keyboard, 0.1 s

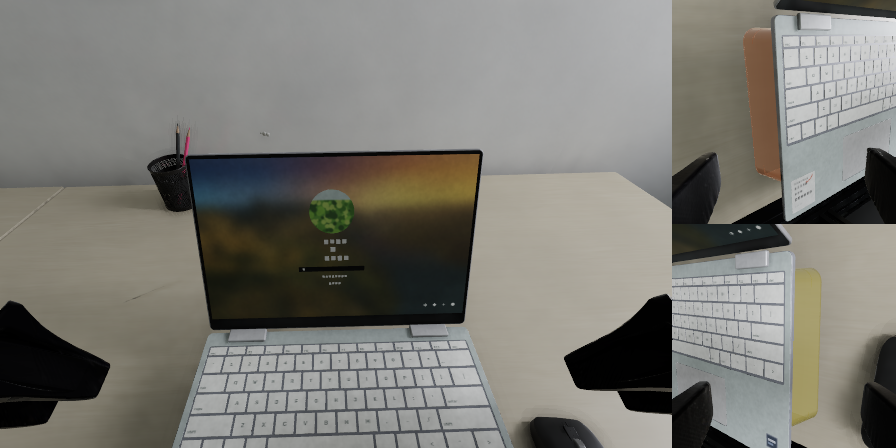R 208 231 92, -60 79 15, 80 60 3, 79. L -203 224 84, 61 78 13, 79 -62 -1, 79. Camera 392, -1 64 77, 100 1 0

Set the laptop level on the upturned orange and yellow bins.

-
